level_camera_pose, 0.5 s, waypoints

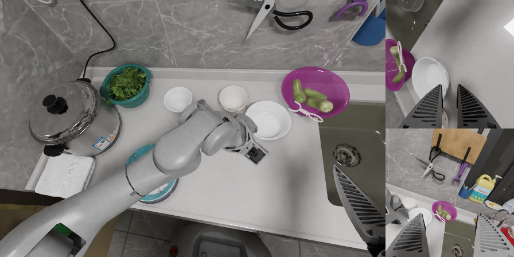R 256 325 58, 22 37 90, 93 -35 -8, 118. L 103 593 239, 36 88 30, -67 47 -58, 34. Camera 694, -13 90 42, 99 15 0
R564581265522537590593465492118 L526648310536588530433547442034

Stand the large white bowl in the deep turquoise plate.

L532661317534589530433545442036
